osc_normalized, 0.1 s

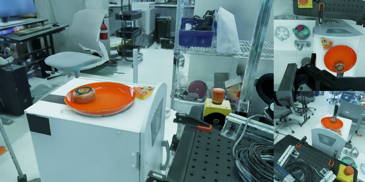R 349 -101 319, 8 2 -100, -12 99 1, 88. Camera 242 476 278, 35 -84 -41, -92 -38 0

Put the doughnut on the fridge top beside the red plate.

[0.138, 0.072, -0.107, 0.061, 0.024, 0.012, -1.00]
